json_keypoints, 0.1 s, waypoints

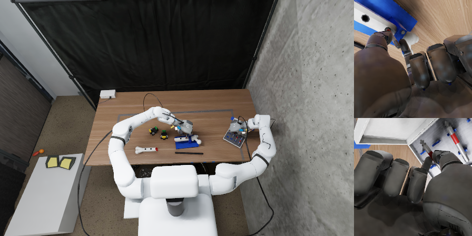R 493 -482 68, 20 -31 -93, -58 -80 14, 4, tips -55 -157 227, -54 -168 228, -30 -144 134, -9 -147 131, 10 -154 123. L 472 -87 129, 26 1 -97, 3 -100 0, 16, tips -58 155 221, -57 179 222, -30 153 127, -9 155 123, 10 161 115. Camera -190 -2 1392, 54 -2 -84, -5 -100 -1
{"right": {"points": [469.7, -444.9, 179.2, 500.5, -472.4, 65.9, 486.5, -491.8, 69.3], "thumb": [-54.9, -157.0, 226.5], "index": [-53.7, -167.7, 227.8], "middle": [-29.8, -144.2, 134.0], "ring": [-9.2, -147.1, 130.7], "little": [9.9, -153.6, 122.5]}, "left": {"points": [440.5, -88.6, 244.6, 472.2, -105.1, 128.7, 471.2, -69.3, 128.8], "thumb": [-58.2, 154.7, 221.3], "index": [-57.0, 178.9, 222.4], "middle": [-29.9, 153.3, 127.3], "ring": [-9.0, 154.6, 123.4], "little": [10.3, 160.6, 115.2]}}

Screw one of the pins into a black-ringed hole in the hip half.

{"right": {"points": [469.7, -445.4, 179.2, 499.6, -473.9, 66.0, 487.1, -490.9, 69.0], "thumb": [-55.0, -156.8, 226.6]}, "left": {"points": [438.0, -95.8, 247.8, 472.1, -106.5, 131.7, 462.4, -70.3, 131.6], "thumb": [-57.8, 155.4, 221.0], "index": [-56.7, 178.2, 222.2]}}
